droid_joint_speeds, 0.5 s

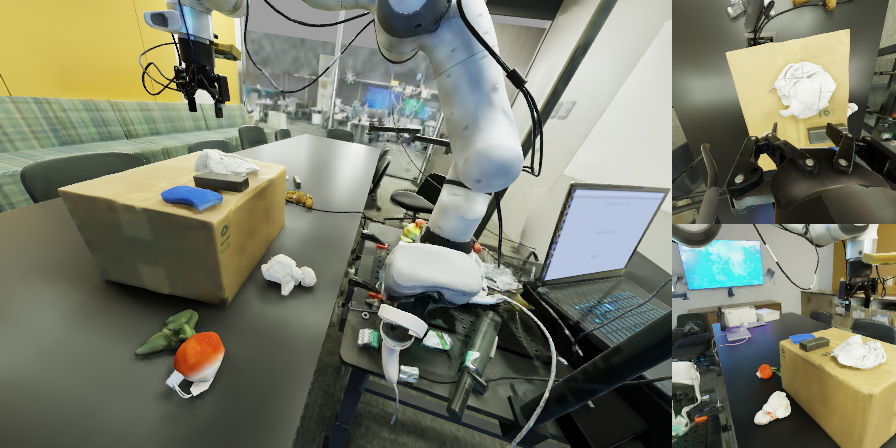R joints -10 34 16 -66 -8 100 -84, 726 12 426, 1 -3 -100, -100 2 -1, 85. Camera 194 565 512, 17 -86 -49, -95 -27 15

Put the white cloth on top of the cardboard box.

[0.00, -0.01, -0.01, -0.02, 0.01, 0.03, 0.00, 0.04]
